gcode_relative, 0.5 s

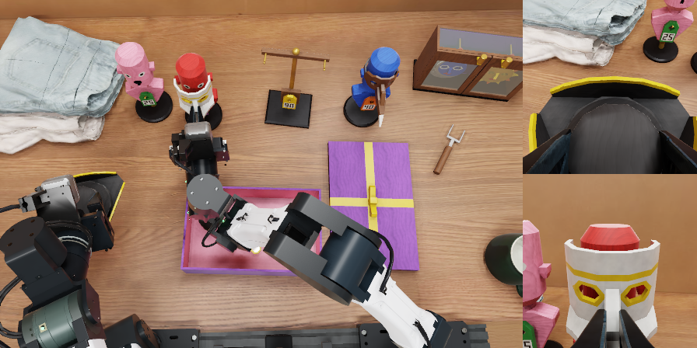R 410 142 169, 99 9 10, 9 -100 0, 9. L 233 321 203, 81 16 -57, 20 -98 1, 52. Camera 34 33 899, 33 -1 -94, -2 -100 0

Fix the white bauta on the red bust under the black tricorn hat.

T1 G91 G1 X0.7 Y-0.3 Z0.0 A0.1 B0.0 C0.2 S0.0
T2 G91 G1 X0.0 Y0.0 Z0.0 A0.0 B0.0 C0.0 S10.9
